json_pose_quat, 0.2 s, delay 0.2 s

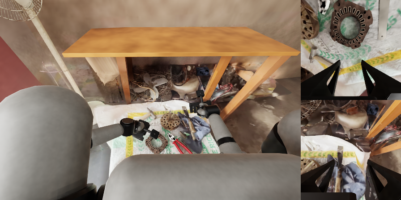R 598 -277 151, 75 -11 -66, 1 -98 18, 89. L 409 102 97, 13 -13 -98, -89 42 -18, 56. Base. Camera 62 60 761, 70 -1 -72, -1 -100 0
{"right": {"position": [0.598, -0.277, 0.151], "rotation": [0.082, 0.909, 0.042, 0.406], "gripper": 0.089}, "left": {"position": [0.409, 0.102, 0.097], "rotation": [0.019, -0.529, 0.843, -0.092], "gripper": 0.056}, "base": [0.000, 0.000, 0.000]}

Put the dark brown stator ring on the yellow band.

{"left": {"position": [0.368, 0.059, 0.082], "rotation": [0.001, -0.382, 0.924, -0.011], "gripper": 0.057}}
